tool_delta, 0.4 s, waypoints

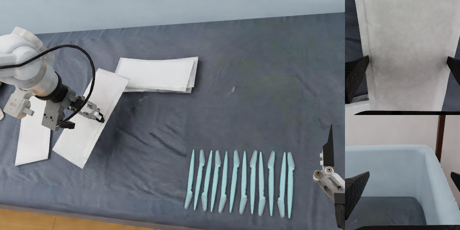R 111 485 208, 14 -3 99, 99 3 -14, 97. L -467 761 449, 2 100 8, -88 -2 47, 91. Camera 858, -27 84 46, 95 30 0

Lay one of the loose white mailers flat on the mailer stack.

L428481502496494554487
